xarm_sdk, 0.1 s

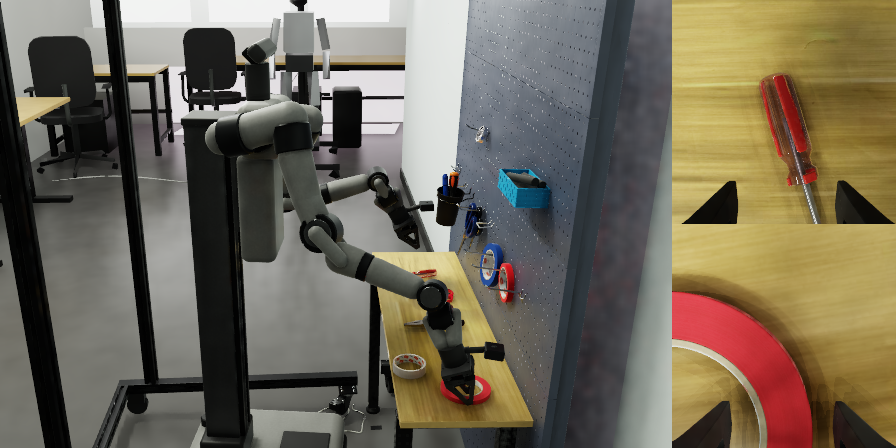R 552 -363 20, 37 -3 -93, -8 -100 0, 42. L 449 308 117, 51 4 -86, 8 -100 0, 39. Base. Camera 358 -1696 907, -7 94 -34, 100 8 0
right.set_servo_cartesian([552.0, -363.3, 20.4, -179.9, -21.8, -4.7])
right.set_gripper_position(392)
left.set_servo_cartesian([449.3, 307.7, 116.7, 180.0, -30.5, 4.6])
left.set_gripper_position(371)
base.move(0.0, 0.0, 0.0)

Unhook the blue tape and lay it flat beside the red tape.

right.set_servo_cartesian([557.7, -357.3, 31.8, -179.1, -23.8, -4.7])
right.set_gripper_position(405)
left.set_servo_cartesian([449.2, 307.6, 116.5, 179.9, -30.5, 4.6])
left.set_gripper_position(373)
base.move(-0.1, 0.0, 0.0)
